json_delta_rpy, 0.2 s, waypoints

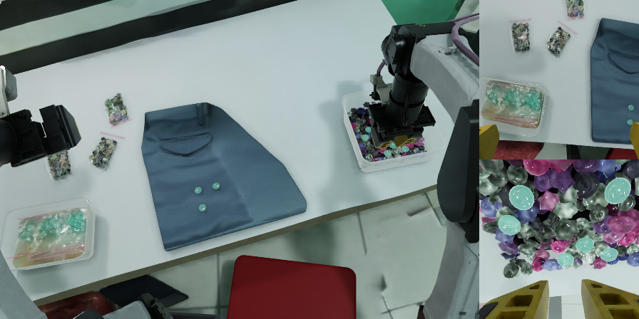R 375 -206 63, -14 -2 -99, 15 -99 0, 23. L 239 372 304, 43 19 -88, 38 -92 -1, 94. Camera 3 -3 725, 45 14 -88, 6 -99 -12

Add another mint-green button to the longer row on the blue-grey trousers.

{"right": {"position": {"x": -1.9, "y": 0.4, "z": -4.2}, "rotation": {"roll": 0.2, "pitch": 1.0, "yaw": 0.0}}, "left": {"position": {"x": -0.2, "y": -0.1, "z": 0.0}}}
